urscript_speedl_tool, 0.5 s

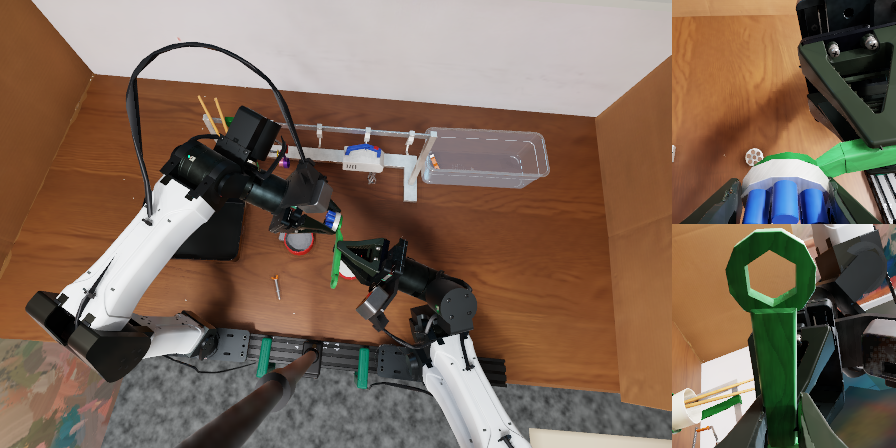R 17 539 154, -91 -25 32, 32 -93 18, 13. L -4 540 203, 85 47 -23, -25 -2 -97, 36. Camera 871, 1 94 34, 100 -1 0

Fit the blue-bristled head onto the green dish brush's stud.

speedl(in_tool([0.000, 0.000, -0.001, 0.00, 0.00, 0.00]), a=5) # right
rq_move(255) # right
speedl(in_tool([0.000, 0.000, 0.001, -0.01, 0.00, 0.01]), a=5) # left
rq_move(117) # left
